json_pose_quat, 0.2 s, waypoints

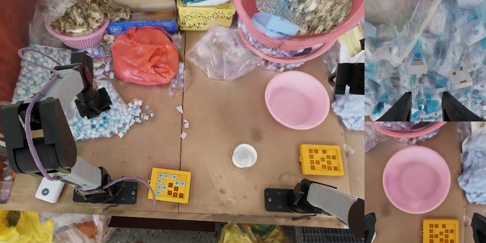R 276 -342 300, 46 0 -89, 1 -100 0, 90. L 260 349 41, -3 0 -100, 51 -86 -1, 26. Camera -30 53 842, 32 2 -95, 5 -100 0
{"right": {"position": [0.276, -0.342, 0.300], "rotation": [0.001, -0.972, -0.003, -0.236], "gripper": 0.090}, "left": {"position": [0.260, 0.349, 0.041], "rotation": [0.003, -0.965, -0.262, 0.015], "gripper": 0.026}}

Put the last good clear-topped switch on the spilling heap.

{"right": {"rotation": [0.001, -0.972, -0.003, -0.237]}, "left": {"position": [0.261, 0.325, 0.087], "rotation": [0.002, -0.966, -0.260, 0.001]}}
